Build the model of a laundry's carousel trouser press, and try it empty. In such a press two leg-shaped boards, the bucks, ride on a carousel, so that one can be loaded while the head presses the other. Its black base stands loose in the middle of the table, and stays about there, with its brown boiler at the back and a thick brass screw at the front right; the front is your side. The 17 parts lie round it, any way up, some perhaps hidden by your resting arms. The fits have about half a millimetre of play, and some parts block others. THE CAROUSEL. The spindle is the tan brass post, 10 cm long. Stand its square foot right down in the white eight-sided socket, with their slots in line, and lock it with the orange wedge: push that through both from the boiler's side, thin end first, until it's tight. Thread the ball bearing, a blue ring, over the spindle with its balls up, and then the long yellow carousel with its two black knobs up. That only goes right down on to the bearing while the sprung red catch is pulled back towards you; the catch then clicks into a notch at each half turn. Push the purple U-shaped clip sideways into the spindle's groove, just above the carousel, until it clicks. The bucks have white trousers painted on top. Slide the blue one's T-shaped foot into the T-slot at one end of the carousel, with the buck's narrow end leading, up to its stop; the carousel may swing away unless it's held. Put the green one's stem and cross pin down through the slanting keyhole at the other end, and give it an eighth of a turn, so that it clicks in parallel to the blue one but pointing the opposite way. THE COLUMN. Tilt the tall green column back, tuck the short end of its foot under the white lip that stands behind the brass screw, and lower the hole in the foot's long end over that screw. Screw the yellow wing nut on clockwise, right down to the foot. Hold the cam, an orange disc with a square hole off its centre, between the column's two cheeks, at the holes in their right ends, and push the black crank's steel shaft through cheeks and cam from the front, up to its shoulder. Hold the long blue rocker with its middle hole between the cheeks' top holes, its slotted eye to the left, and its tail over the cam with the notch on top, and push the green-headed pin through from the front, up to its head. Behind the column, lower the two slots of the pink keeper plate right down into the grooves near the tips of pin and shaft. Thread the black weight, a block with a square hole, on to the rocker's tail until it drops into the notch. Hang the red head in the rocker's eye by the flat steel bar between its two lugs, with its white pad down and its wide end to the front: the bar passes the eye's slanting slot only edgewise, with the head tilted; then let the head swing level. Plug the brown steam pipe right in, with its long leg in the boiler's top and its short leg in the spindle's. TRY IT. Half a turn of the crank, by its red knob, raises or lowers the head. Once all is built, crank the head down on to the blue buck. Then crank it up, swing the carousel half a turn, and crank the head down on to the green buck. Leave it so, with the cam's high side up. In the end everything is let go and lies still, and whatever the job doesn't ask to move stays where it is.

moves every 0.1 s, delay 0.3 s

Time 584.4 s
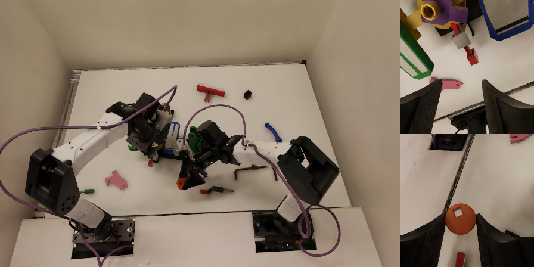C560 R479705323416534458466526590040 L447708350509598518581503442054

R496427538516495523490 L502499504502501500500
R500428538517497522490 L504498509505502499500
R501429542516500518490 L513498510509508497481
R502431545514504515490 L522498510513513496481
R500434551511507513490 L534498502517521494487
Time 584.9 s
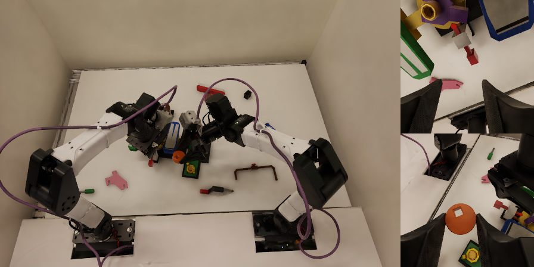C560 R475678339409517461460497592040 L447708350509598519581503442054

R498440555507510510490 L544495496521527492500
R498445558502511508490 L551492489525532490500
R499445559501513508490 L556490487527535489500
R501447568504517507490 L562493478527539490500
R507454563501517504490 L566494476526541490500
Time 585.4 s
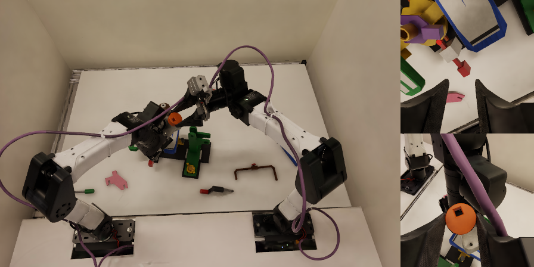C560 R475654354405507468467480592040 L455710349519593530568510427036

R514496551487514496490 L562491482527537488500
R518535543475513490490 L562487484528536486500
R522569535463513484490 L564485481528537485500
R525585531458513482490 L565483478528538484500
R529591523454513481490 L563484476526538484500
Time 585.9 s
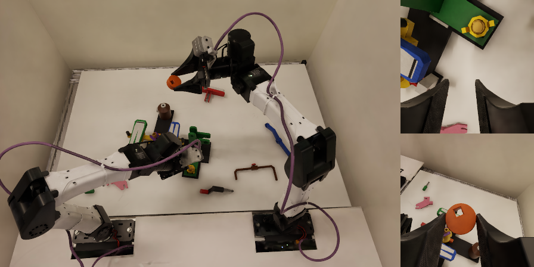C560 R477639375401502485485474595040 L474714337542583537526528408036

R533593516453513481490 L561485474525537484500
R537590508452512482490 L556488474522533486500
R539587502452512483490 L552492473519531487500
R541583494451512483490 L544498477514525490500
R542580488450512484490 L538502481510520492500
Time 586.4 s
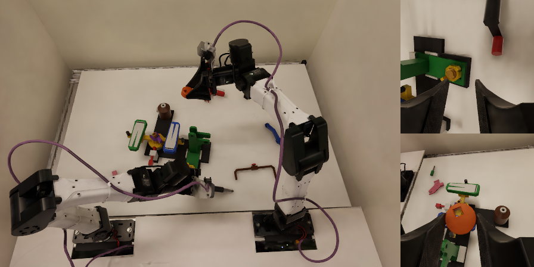C560 R485667385402518496499519598040 L492717326565569532488550414036

R542573480450511485490 L531503487506514494500
R542568474449511486490 L525504490504510495500
R542561468449511487490 L519497492502507495500
R541555464449511488490 L516491493502506494500
R539547459448511489490 L514487494501505493500
